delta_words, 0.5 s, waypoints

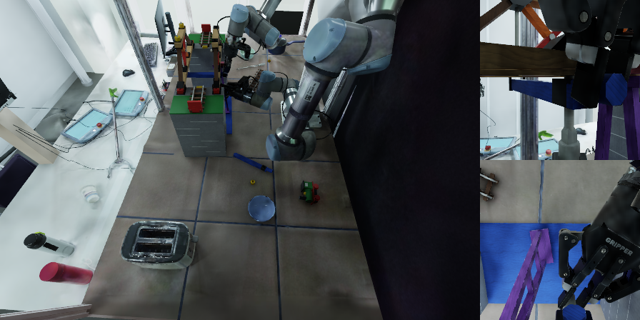R -78 671 1048, -27 96 -3, 3 -2 -100, 20. L -110 748 1044, -88 -1 48, 48 0 88, 20. Camera 1019, 1 82 57, 100 -1 0

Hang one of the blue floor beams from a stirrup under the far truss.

R close 20 L up 26 tipaway 0 close 19
